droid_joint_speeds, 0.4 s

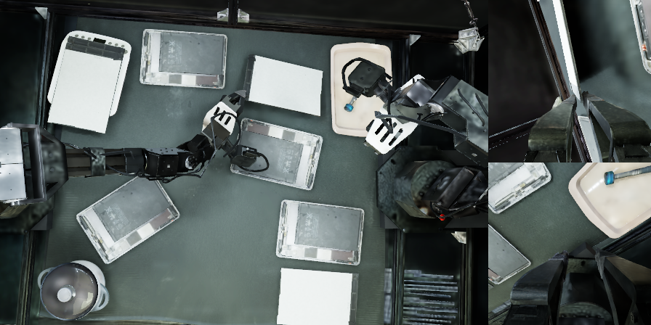R joints -41 -29 42 1 76 0, 125 -319 164, 0 -1 -100, 76 -65 0, 26. L joints 8 33 18 110 40 -47, 215 -50 55, 69 -57 -44, -33 30 -90, 5. Camera 6 -12 840, 7 -6 -100, 0 -100 6

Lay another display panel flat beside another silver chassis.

[0.00, 0.00, 0.00, 0.00, 0.00, 0.00, 0.56, 0.06, -0.01, -0.10, -0.54, -0.26, 0.54, 1.00]
